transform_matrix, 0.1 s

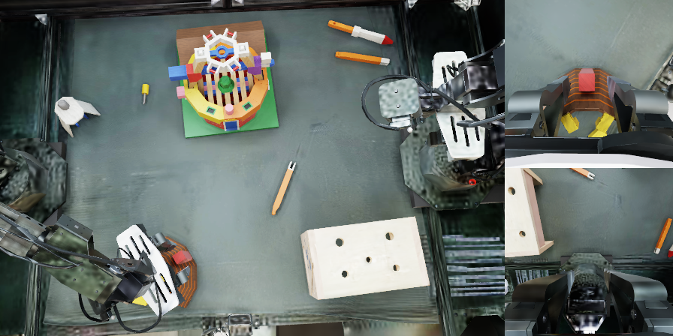R 4 -319 284, 2 3 -100, 100 0 1, 36. L -177 109 117, 13 -24 -96, -87 -49 1, 41. Camera -191 -26 901, 23 -2 -97, -5 -100 0
right matrix: 0.004 1.000 0.015 0.004 0.999 -0.004 0.033 -0.319 0.033 0.015 -0.999 0.284; gripper: 0.036
left matrix: 0.471 -0.873 0.127 -0.177 -0.840 -0.487 -0.240 0.109 0.272 0.007 -0.962 0.117; gripper: 0.041

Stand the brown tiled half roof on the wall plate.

right matrix: -0.005 1.000 0.000 0.001 1.000 0.005 -0.002 -0.317 -0.002 0.000 -1.000 0.277
left matrix: 0.475 -0.869 0.135 -0.175 -0.836 -0.494 -0.238 0.106 0.273 0.000 -0.962 0.107; gripper: 0.042
